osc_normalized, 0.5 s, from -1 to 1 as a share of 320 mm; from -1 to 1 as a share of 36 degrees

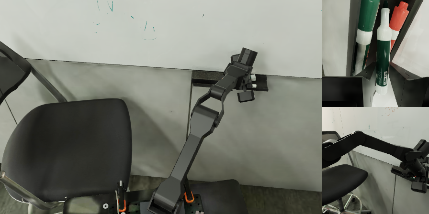R 552 -380 54, 62 -39 -68, 77 11 63, 14. Camera -471 53 1068, 66 -6 -75, -8 -100 1

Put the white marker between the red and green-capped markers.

[-0.014, 0.017, 0.040, 0.001, -0.001, -0.002, 0.32]
